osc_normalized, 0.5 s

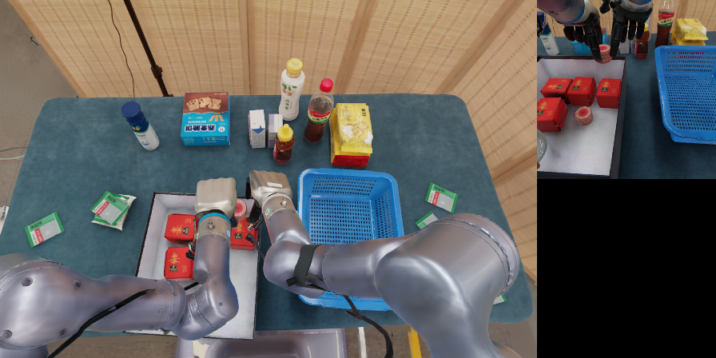R 438 -20 163, -12 62 -78, 98 -4 -18, 52, tips -20 86 120, -36 130 136, -34 80 85, -48 80 71, -62 79 58. L 438 15 151, -3 -24 -97, 100 -4 -2, 39, tips -7 89 121, 8 124 142, 19 78 94, 34 77 79, 51 79 68. Camera 199 -22 831, 41 -7 -91, -12 -99 2

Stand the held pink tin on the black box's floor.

[-0.172, -0.375, 0.060, 0.067, 0.010, 0.226, -0.14, 0.000, 0.000, 0.000, 0.000, 0.000, 0.000, 0.000, 0.000, 0.000, 0.000, 0.000, 0.000, 0.000, 0.000, 0.000, -0.094, 0.186, -0.024, 0.003, -0.005, -0.287, 1.00, 0.000, 0.000, 0.000, 0.000, 0.000, 0.000, 0.000, 0.000, 0.000, 0.000, 0.000, 0.000, 0.000, 0.000, 0.000]
